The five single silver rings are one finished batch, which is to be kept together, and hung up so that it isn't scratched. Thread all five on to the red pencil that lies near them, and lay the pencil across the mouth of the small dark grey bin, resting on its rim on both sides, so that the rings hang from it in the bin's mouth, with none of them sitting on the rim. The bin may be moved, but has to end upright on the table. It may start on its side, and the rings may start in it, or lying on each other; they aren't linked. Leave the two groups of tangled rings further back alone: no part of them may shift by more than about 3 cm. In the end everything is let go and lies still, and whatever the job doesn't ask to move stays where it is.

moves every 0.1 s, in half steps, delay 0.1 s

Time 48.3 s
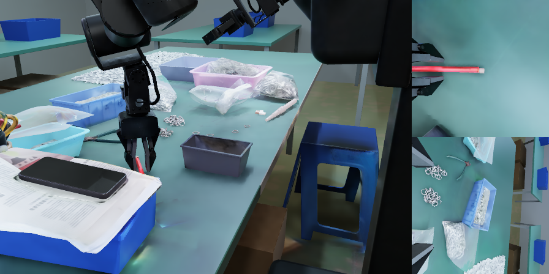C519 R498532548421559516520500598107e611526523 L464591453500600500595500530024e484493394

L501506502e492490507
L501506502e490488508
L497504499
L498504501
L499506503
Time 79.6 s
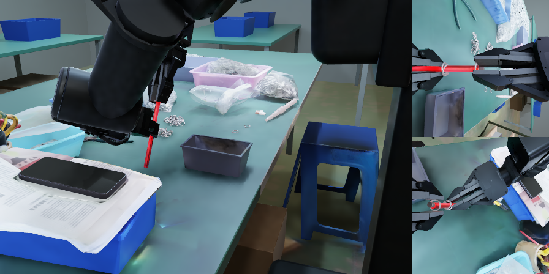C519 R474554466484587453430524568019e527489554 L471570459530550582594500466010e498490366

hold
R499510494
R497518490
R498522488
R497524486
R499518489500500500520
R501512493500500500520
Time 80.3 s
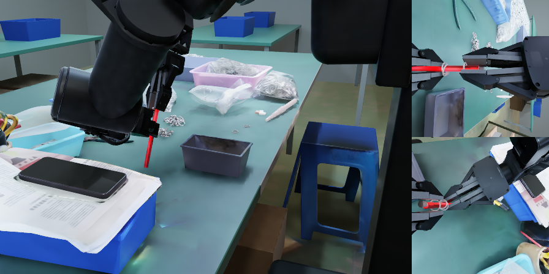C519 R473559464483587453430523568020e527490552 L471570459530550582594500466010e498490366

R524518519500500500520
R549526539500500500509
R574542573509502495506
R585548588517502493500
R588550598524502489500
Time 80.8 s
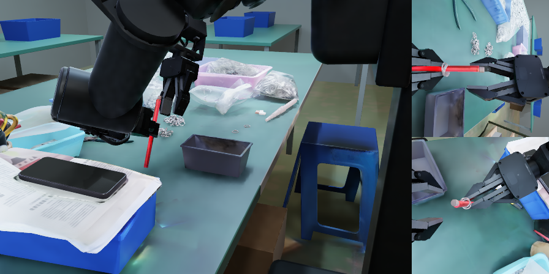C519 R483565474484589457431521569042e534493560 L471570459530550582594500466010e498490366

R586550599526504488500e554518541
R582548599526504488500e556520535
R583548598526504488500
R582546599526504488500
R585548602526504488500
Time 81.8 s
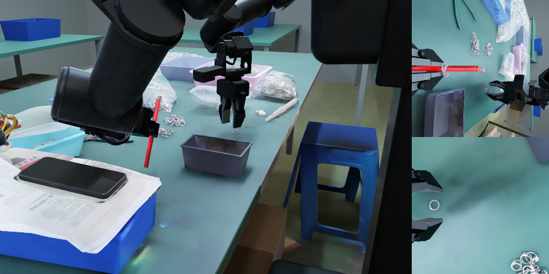C519 R520587521499600499439500579043e557495576 L471570459530550582594500466010e498490366

R508504507
hold
hold
hold
R505510502500500500490
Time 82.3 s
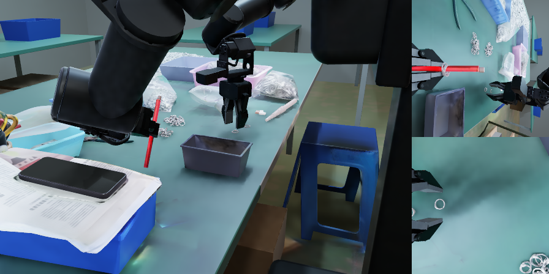C519 R522588522500600500439500579043e558495577 L471570459530550582594500466010e498490366

R507520501500500500490
R506522499500500500489
R504518498500500500494
R502514499
R502512499
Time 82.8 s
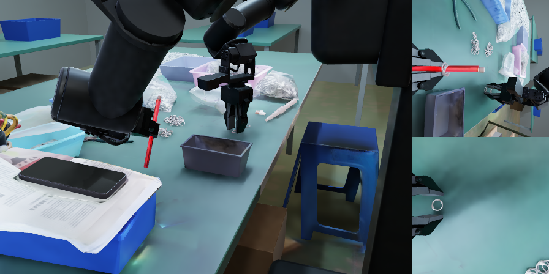C519 R523592522499600501438499579031e559496576 L471570459530550582594500466010e498490366

R499508498
R499504498
R499502498500500500480
R499502498500500500480
R496502502500500500485
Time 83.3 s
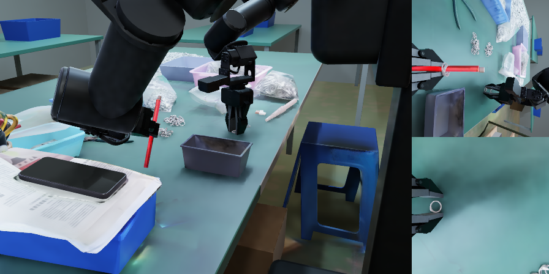C519 R523593522500600500438500579023e559497576 L471570459530550582594500466010e498490366

R497502504500502500491
R497502504501502502491
R497502504501500502491
R493472499
R487444493499500503490
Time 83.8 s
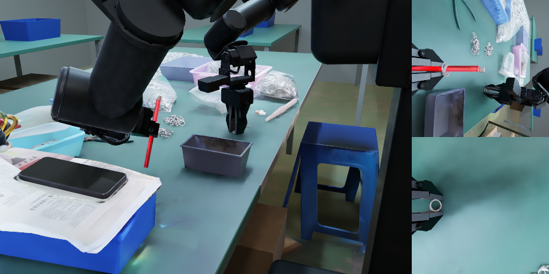C519 R524591522501600500438500579020e557496576 L471570459530550582594500466010e498490366

R453424460488498507490
R427422433479496512490e459476495
R413420416475496513490
R413420416475496513490
R413420416474496512490
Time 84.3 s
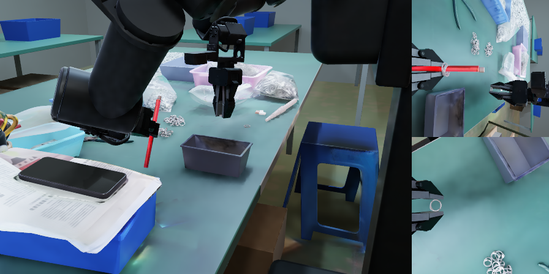C519 R511575508495599486436508577020e551492575 L471570459530550582594500466010e498490366

R413420416476496511490
R413420416477498512490
R414420415475498513490
R418422417474496512490
R416422418476496511490
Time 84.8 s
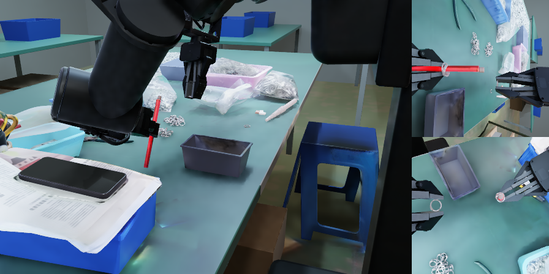C519 R489554484487592462432520571020e538489567 L471570459530550582594500466010e498490366

R425450425482498510490
R433476432488500507490
R460502451495500503490
R474512469
R490512485
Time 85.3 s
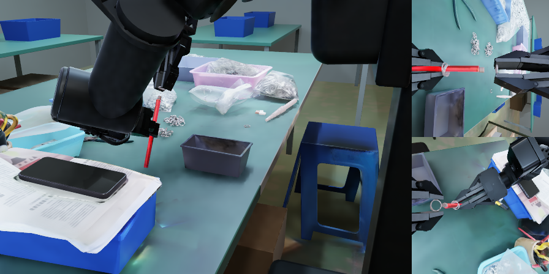C519 R476549470483587454431522568020e530488558 L471570459530550582594500466010e498490366

R496504493
hold
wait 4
R502504499
R504510498
R504508500
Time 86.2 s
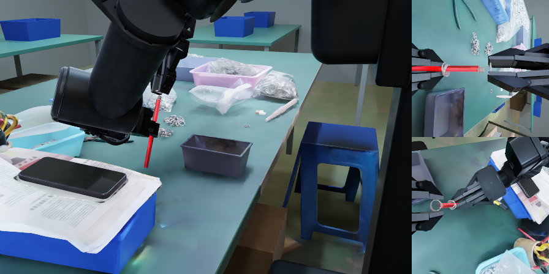C519 R475550469483587454431523568020e529488556 L471570459530550582594500466010e498490366

R504508498
R500508496
R499510494
R499510494
R497510495
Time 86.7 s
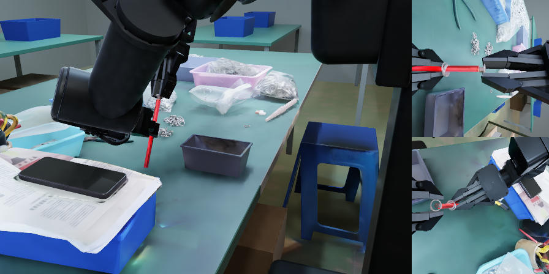C519 R475552468483587454431523568020e529490555 L471570459530550582594500466010e498490366

R499512494
R499510494
R500510496
R498506496
hold
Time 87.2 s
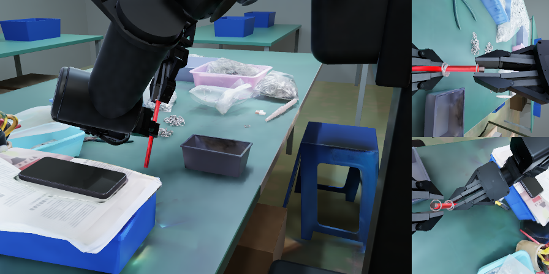C519 R475554467483587454431523568020e529490554 L471570459530550582594500466010e498490366

hold
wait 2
R498508496
R498516492
R499522489
R498522488
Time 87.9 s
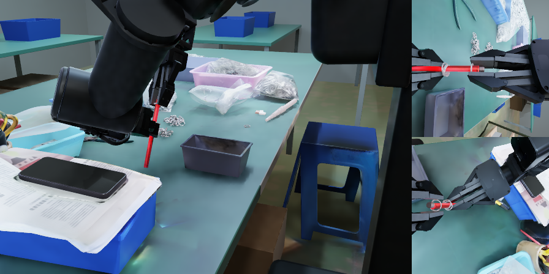C519 R474557466483587454431522568020e528491553 L471570459530550582594500466010e498490366

R498516492499500498518
R499510494499500498518
R522518520500500500519
R550526541500500500509
R575540575507500496507
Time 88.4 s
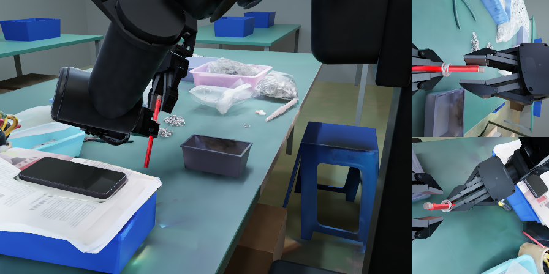C519 R477561466483587453431523568038e530493554 L471570459530550582594500466010e498490366

R586542590513502495500
R590542601520502491500
R591540603522502490500
R584538604522504490500e569510547
R587540605522504490500e571510543
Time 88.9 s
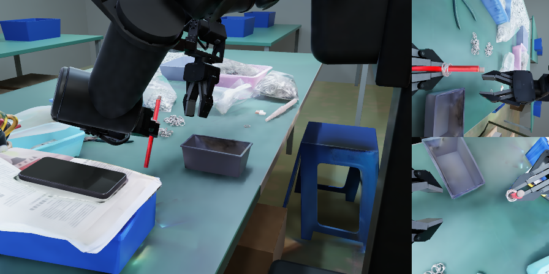C519 R499572493488594469434515573043e547494570 L471570459530550582594500466010e498490366

R585538602522504490500
R584538604522504490500
R586538603522502490500
R587540605522502490500
R584536600522504490500
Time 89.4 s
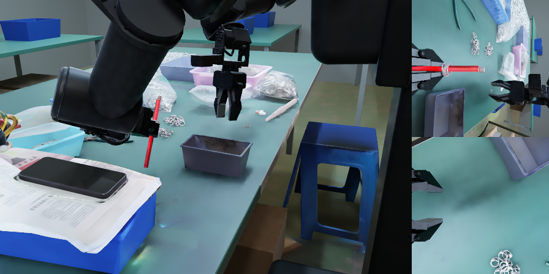C519 R520582519494599488437506577043e562493580 L471570459530550582594500466010e498490366

R582534596522504490500
R561526569517502493500
R544518547511500494500
R520508521
R509502509
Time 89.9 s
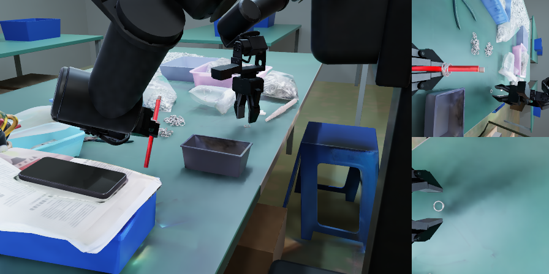C519 R532588534499600500439500579043e571490584 L471570459530550582594500466010e498490366

hold
hold
R501514502500500500486
R499530503500500500486
R503528501500500500490
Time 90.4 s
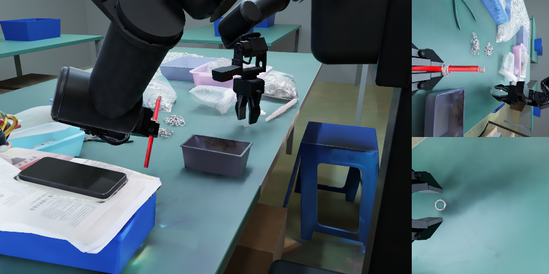C519 R532591535499600500438499579033e572490584 L471570459530550582594500466010e498490366

R502516499
R502508499
R500506500
R500504500499502498479
R500500500500502500479
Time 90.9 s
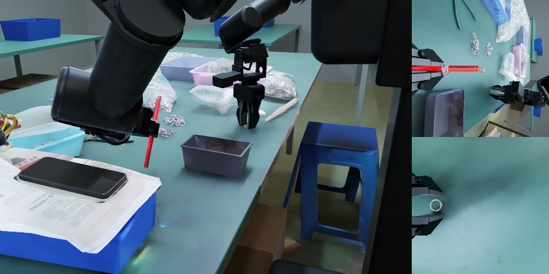C519 R533593535500600500439500579025e572491583 L471570459530550582594500466010e498490366

R496500502501500502485
R500500500500500500500
R500500500500500500500
hold
R498500501500500500514
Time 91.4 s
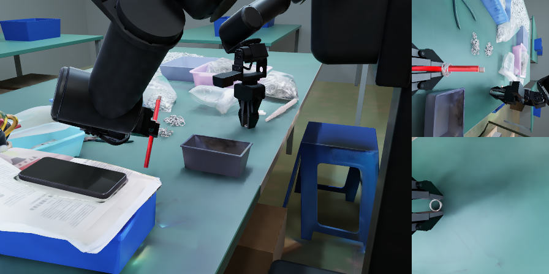C519 R533593535500600499439500579019e572491584 L471570459530550582594500466010e498490366

hold
R494470494498500501488
R489442488498500501481
R450430459492498507485
R422434429483496511495
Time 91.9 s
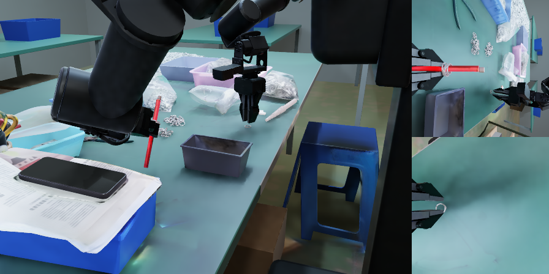C519 R532586532501600497439503579013e570490584 L471570459530550582594500466010e498490366

R408434411479496512500
R410434410481496511500
R406434412482496512500
R409434413481496511500
R411434412480498509500
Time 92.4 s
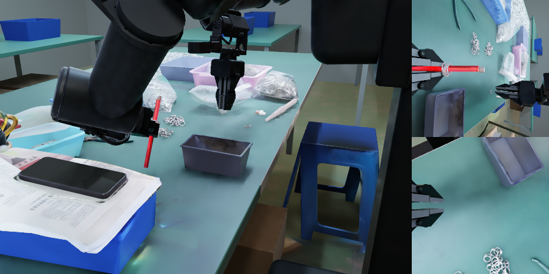C519 R512570510493598480435511576010e556491578 L471570459530550582594500466010e498490366

R410434410481498511500
R410434410481498511500
R412432409481498511500
R413434411481498511500
R415436412480496509500
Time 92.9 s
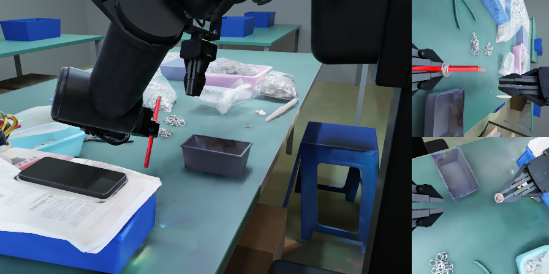C519 R489553484486591461432520571010e539490567 L471570459530550582594500466010e498490366

R424460423484498509500
R433482432489500506500
R460504451
R474512469
R489512488
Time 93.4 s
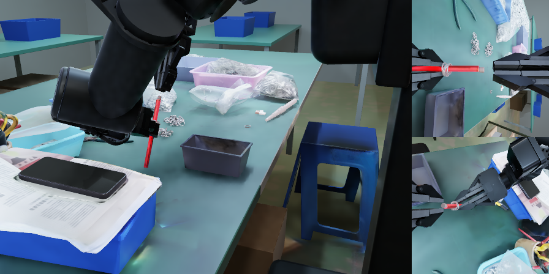C519 R476549470484587453431523568010e530490557 L471570459530550582594500466010e498490366

R495504496
hold
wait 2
R514490522
R529482545504500500500
R555512575513502495507
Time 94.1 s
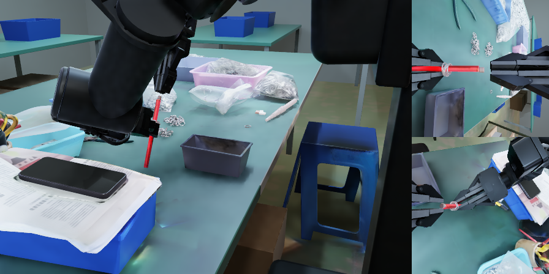C519 R478548473484588455431523569010e532490559 L471570459530550582594500466010e498490366

R574544589519502492507
R588566598520504491510
R590566594520504491507
R592566593522502490509
R590564594522502490507
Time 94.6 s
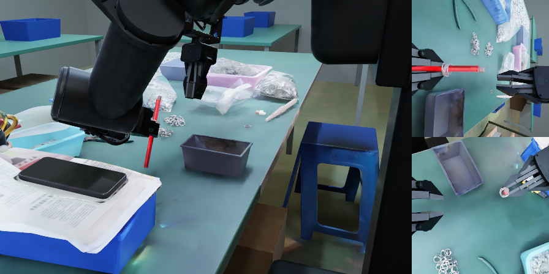C519 R497562496488595471434514574022e546491572 L471570459530550582594500466010e498490366

R590564594520502491510
R590564594519502489507
R592564593519502489509
R592564593519504489506
R590562590519504489509
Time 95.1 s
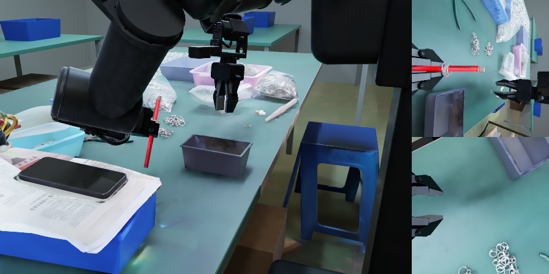C519 R519578521495599489437505578035e561491581 L471570459530550582594500466010e498490366

R586558585519502489506
R566542562514502492506
R545530541509502495500
R521514518
R510504506
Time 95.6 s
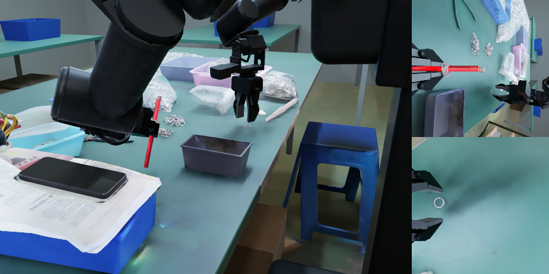C519 R532588535500600501438499579042e571490584 L471570459530550582594500466010e498490366

hold
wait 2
R504504498500500500491
R504510495500500500491
R504512495500500500493
R503512496500500500494
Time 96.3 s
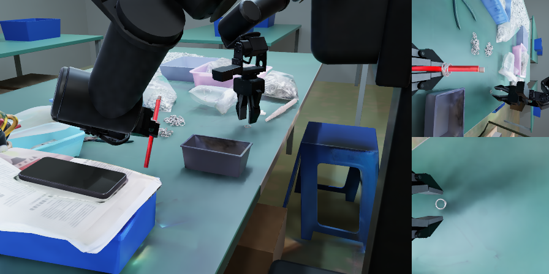C519 R533589535500600500438499579035e572490584 L471570459530550582594500466010e498490366

R504512498500500500495
R504512498
R504512498
R502510499
R502508499
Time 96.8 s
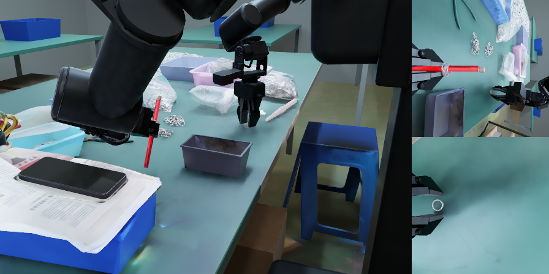C519 R533591534499600500438499579030e572491583 L471570459530550582594500466010e498490366

R500508500
R500508500
R502506499
R501506497
R499506498
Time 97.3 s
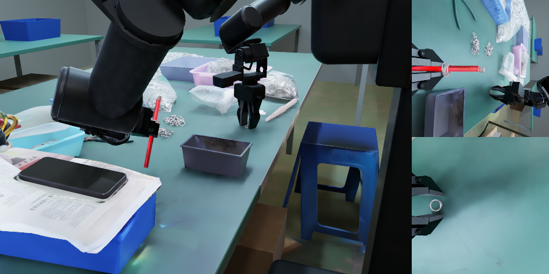C519 R533593534499600500438499579030e572492583 L471570459530550582594500466010e498490366

R500504500
R500500500
hold
R500498500
R501496502
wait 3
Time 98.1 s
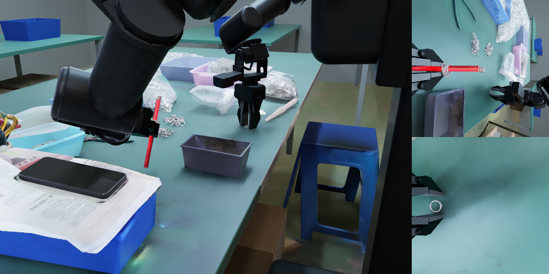C519 R533593534500600500438500579030e572492583 L471570459530550582594500466010e498490366

R496500502
R496502502
R496502502500500500480
R498500501500500500480
R500500500500500500485
R500500500500500500491
R500500500500500500491
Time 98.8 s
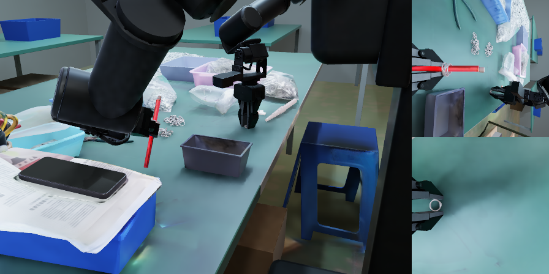C519 R533593534500600500439500579019e570491583 L471570459530550582594500466010e498490366

R500500500500500500491
R494472494
R489444488498500501490
R453432455489498506490
R426434427481498508490
R410434410479496512490
R412436414481496511490
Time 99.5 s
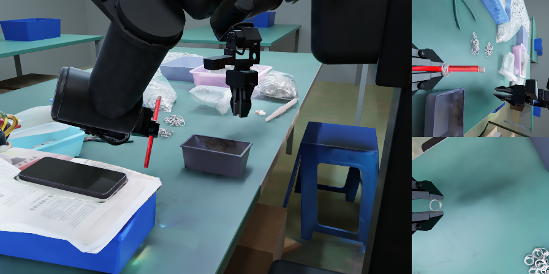C519 R522578521496599489437506578019e564490581 L471570459530550582594500466010e498490366

R413436411481496511490
R411436412481496511490
R413434411480498509490
R414434410480498509490
R412434409478498510490
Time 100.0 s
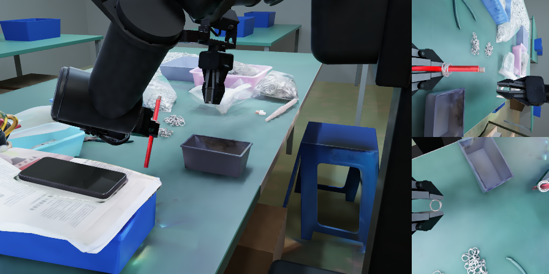C519 R503563501491596474435514574019e550491575 L471570459530550582594500466010e498490366

R413434408478496510490
R414436410481496511490
R417438411481498511490
R427462421485498506490
R436484430489500504490
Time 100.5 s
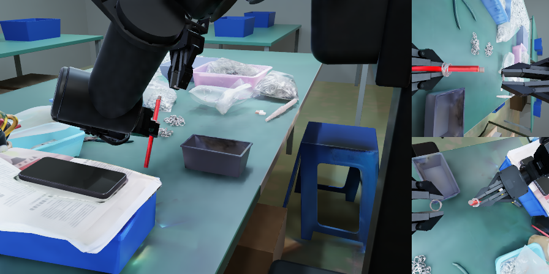C519 R483549478484589457431521569019e535490564 L471570459530550582594500466010e498490366

R459506450495500503490
R478516469
R492514486
R499504494
hold
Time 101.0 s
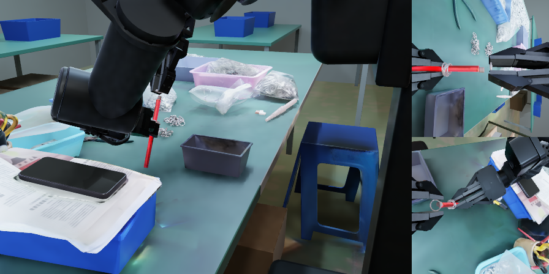C519 R475549469483587454430522568019e529490555 L471570459530550582594500466010e498490366

hold
R501506497
R503512496
R503514494
R503512494
R501512493
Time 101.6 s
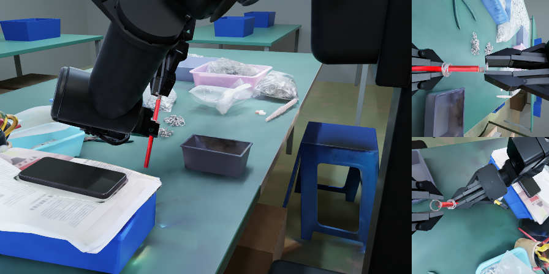C519 R475551469483587454430522568019e529491555 L471570459530550582594500466010e498490366

R499512494
R501512493
R501512493
R501514493
R500512491
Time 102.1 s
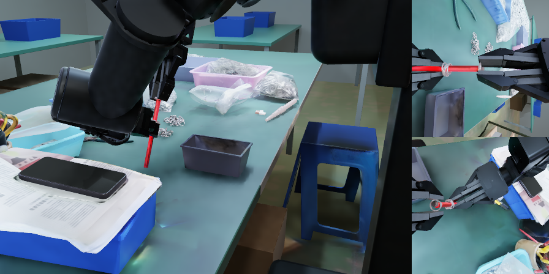C519 R474553467483587454430522568019e529492554 L471570459530550582594500466010e498490366

R502508495
R501504497
hold
hold
hold
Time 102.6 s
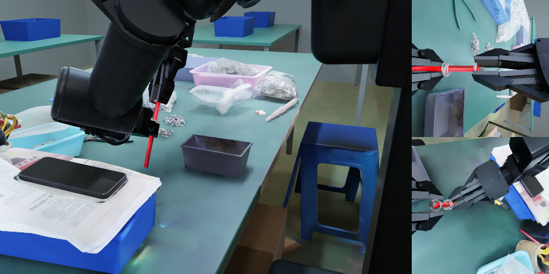C519 R474555467483587454430523568019e529492553 L471570459530550582594500466010e498490366

hold
R500508496
R498516492
R498522488
R498524488
R499516489499500498519
R502510495499500498519
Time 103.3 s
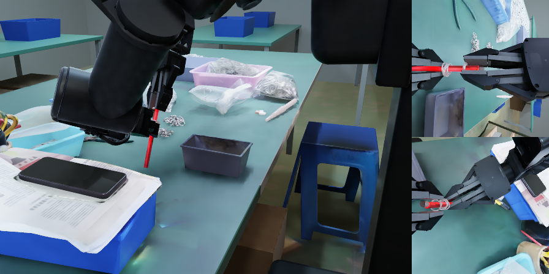C519 R473559464483587454431523568022e529494552 L471570459530550582594500466010e498489366

R518514513500500500518
R536520528500500500508
R552516561500500500512 L507498501487500505491
R560504581500500500510 L516498500475500509491
R548486588500500500514 L523488504468502513491
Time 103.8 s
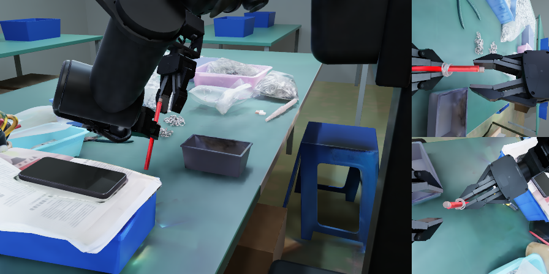C519 R482562475483587454430523568047e536494560 L472570458527558576594499467010e498486365

R534470579500500500510 L528490505463504516491
R520470557500500500509 L529486507463504516491
R510478540500500500505e529492528 L529486507463504516491
R505488518e516502512 L526488506463504516491
R501496506 L527488508463504516491
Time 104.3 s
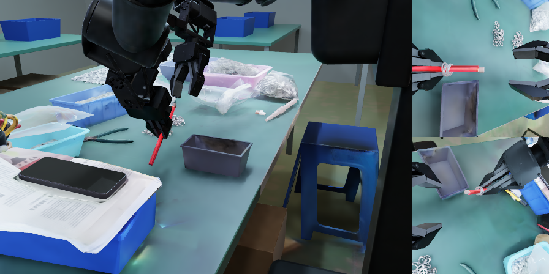C519 R487557487484587453431523568058e545491571 L478570457519583553594499466010e496480363

L544492510463504516491
L559494511463504516491
L575498512462506514491e463544575
L577498512462506514491e468562595
L581502515466504512491
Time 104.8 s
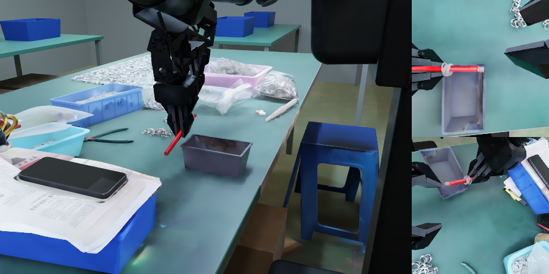C519 R488557487484587453431524568058e545492571 L490570457507598519594500465010e488483375

L578504514466504512491
L567508514482504505491
L546506505488500507491e468484579
L530502504493500504491e482490551
L511500503e493496524
